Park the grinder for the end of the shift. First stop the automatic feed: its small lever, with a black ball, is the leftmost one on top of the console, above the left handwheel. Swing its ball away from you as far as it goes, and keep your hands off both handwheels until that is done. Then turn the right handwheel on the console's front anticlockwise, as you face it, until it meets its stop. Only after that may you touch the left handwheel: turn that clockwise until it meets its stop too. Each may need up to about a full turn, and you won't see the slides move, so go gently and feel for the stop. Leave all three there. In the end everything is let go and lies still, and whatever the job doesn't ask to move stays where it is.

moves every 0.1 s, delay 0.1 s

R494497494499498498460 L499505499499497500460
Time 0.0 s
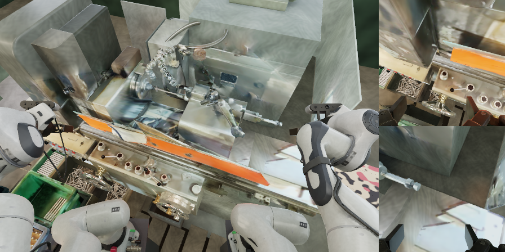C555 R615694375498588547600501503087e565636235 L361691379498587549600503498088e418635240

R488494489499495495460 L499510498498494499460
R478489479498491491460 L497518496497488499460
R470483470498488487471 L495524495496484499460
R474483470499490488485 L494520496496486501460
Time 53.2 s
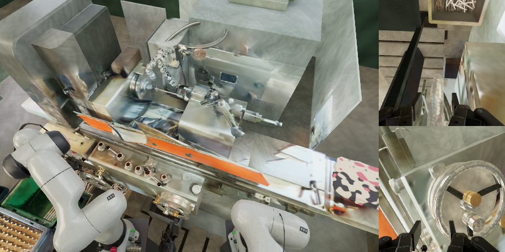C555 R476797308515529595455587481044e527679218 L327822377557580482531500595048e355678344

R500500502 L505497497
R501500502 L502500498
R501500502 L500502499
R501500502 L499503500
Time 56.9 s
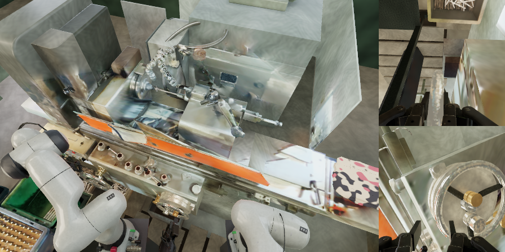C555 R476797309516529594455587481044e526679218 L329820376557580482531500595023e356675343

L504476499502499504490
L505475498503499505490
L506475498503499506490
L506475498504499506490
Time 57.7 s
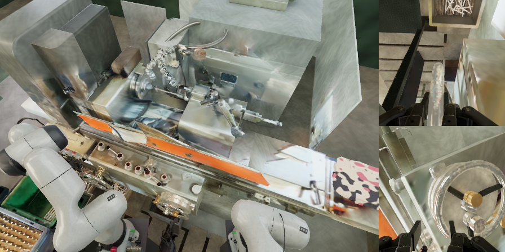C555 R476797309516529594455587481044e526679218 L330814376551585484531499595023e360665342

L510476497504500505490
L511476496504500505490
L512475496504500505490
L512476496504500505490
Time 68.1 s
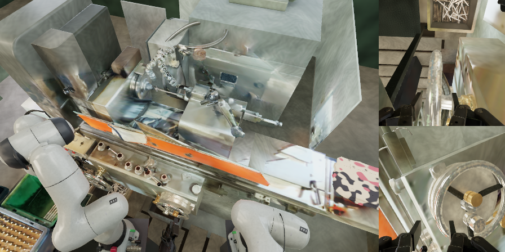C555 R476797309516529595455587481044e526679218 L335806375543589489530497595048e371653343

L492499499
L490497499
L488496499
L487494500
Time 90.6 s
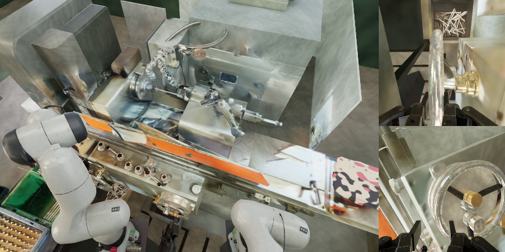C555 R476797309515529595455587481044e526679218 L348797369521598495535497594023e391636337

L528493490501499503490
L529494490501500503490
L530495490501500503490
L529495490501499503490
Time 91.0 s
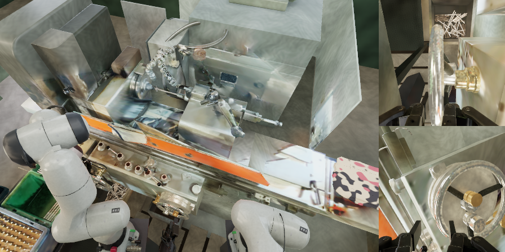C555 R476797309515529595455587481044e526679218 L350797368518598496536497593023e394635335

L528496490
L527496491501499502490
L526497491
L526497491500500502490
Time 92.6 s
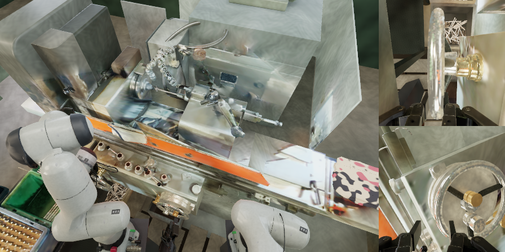C555 R476797309515529595455587481044e526679218 L359798364507600500534498594023e398632334

L529506491499502501490
L530507490
L532509489499502500490
L534510489
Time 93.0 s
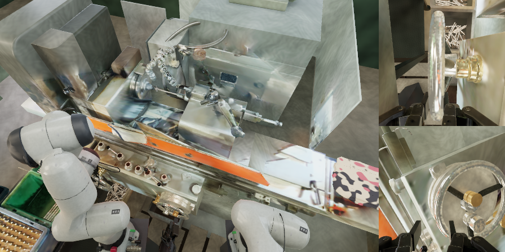C555 R476797309515529595455587481044e526679218 L359799365502600502534497594023e398632334

L535512488498502499490
L537514488497502498490
L539516487497502498490
L540517486496502497490
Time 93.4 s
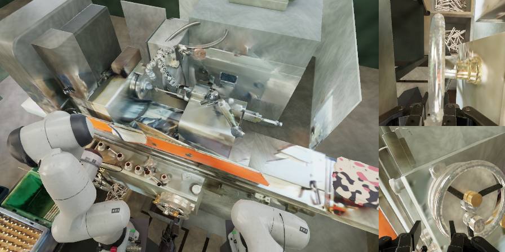C555 R476797309515529595455587481044e526679218 L358799365498600504533497594023e398633334

L542519486496502497490
L543521485496502496490
L545523485495503496490
L546525485495503495490
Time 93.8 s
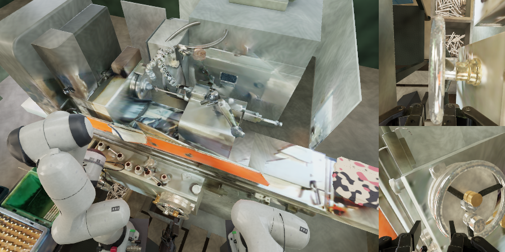C555 R476797309515529595455587481044e526679218 L358799365494600506533496594023e397633335

L547527484495503494490
L548529484495503494490
L500500500500500500490
L500500500500500500490
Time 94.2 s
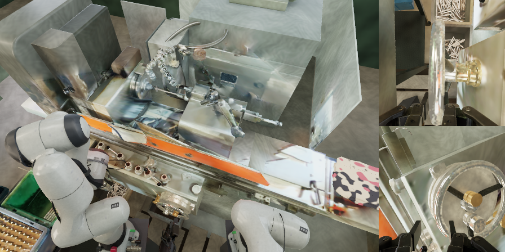C555 R476797309515529595455587481044e526679218 L358799365489599507533497594023e394634335

hold
hold
hold
L504501499498501497490
L508502497497501494490
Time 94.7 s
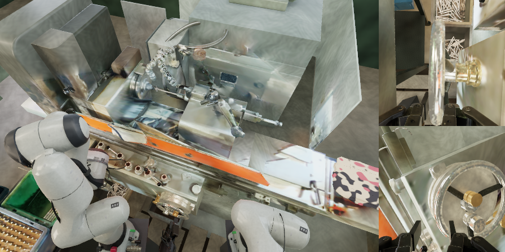C555 R476797309515529595455587481044e526679218 L358799365490599507533496594023e394634335

L509502497497501494490
L513502496496502493490
L516503494495502492490
L517503494495502493490
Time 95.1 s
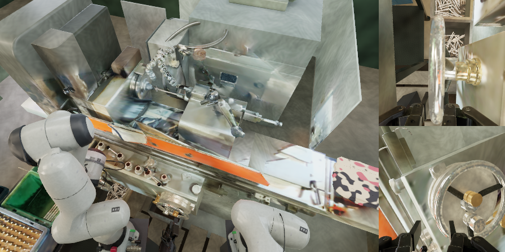C555 R476797309516529595455587481044e526679218 L359799365495600506534496594023e398633335

L520503493495502492490
L524504492494503490490
L524504491494503491490
L528505490495502493490
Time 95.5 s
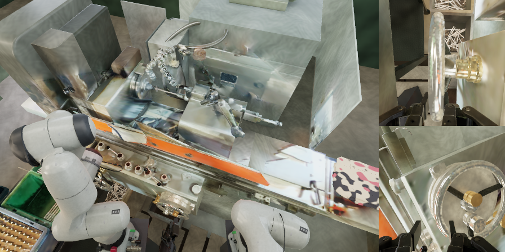C555 R476797309516529595455587481044e526679218 L359799364501600503534497594023e399633335

L531505489496502495490
L531505489496502496490
L535506488496502496490
L537506487496502496490
L539507486496502496490
L500500500500500500490
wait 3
L502496500499500498525
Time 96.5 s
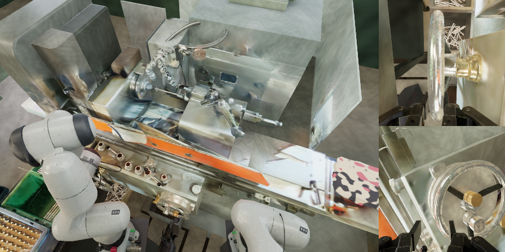C555 R476797309516529595455587481044e526679218 L359799364502600503535497594023e399633335

L503493499498501497525
L505483498497501495525
L505472498497502495514
L503457501498502495500
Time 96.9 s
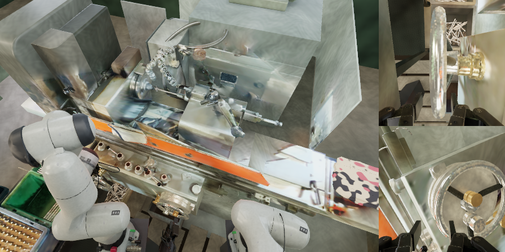C555 R476797309516529595455587481044e526679218 L359798363506600500535498594047e399632333

L501446504499501495500
L500446504500500495500
L500451503501500495500
L503466502502500497500
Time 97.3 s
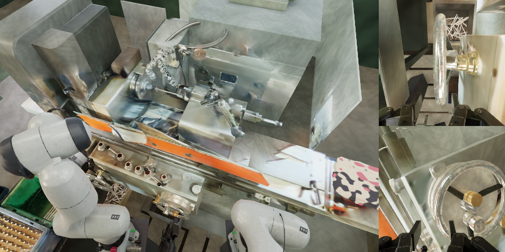C555 R476797309516529595455587481044e526679218 L357786364512599496535499594048e401626323

L504480501
L505491500
L506496498
L505498498
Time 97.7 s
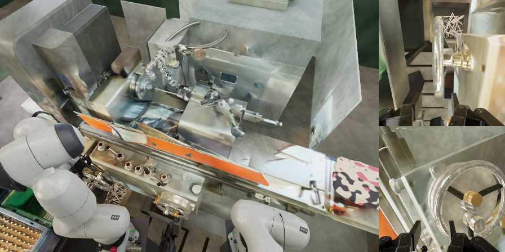C555 R476797309516529595455587481044e526679218 L357780365515599499534496594048e400623316

L504497498
L503497499
L502496500
L501496500
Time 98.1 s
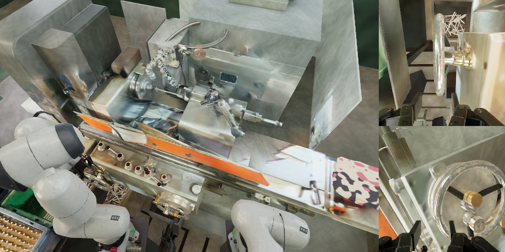C555 R476797309516529595455587481044e526679218 L358780364514599496535498594048e400623315

L500497500
hold
hold
hold
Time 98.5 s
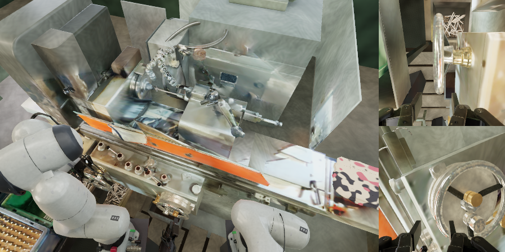C555 R476797309516529595455587481044e526679218 L358779364514599498535497594048e400622313

L498502501
L498502501
L498502501
L499502500
L499502500
L499502500
L499502500
L499502500
L499502500
L499502500
L499502500
L499501501
hold
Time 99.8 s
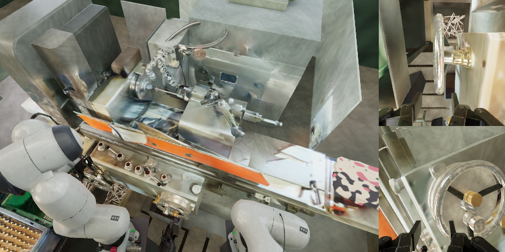C555 R476797309516529595455587481044e526679218 L358779364513599498535497594048e400622313

hold
L499500502
L499500502
L499500502
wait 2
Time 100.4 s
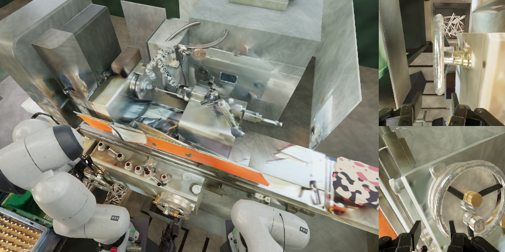C555 R476797309516529595455587481044e526679218 L358780364513599498536498593048e400622314

hold
hold
hold
hold
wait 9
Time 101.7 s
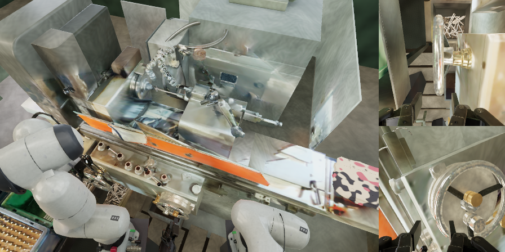C555 R476797309516529595455587481044e526679218 L358780365513599498535498594048e400622314

done
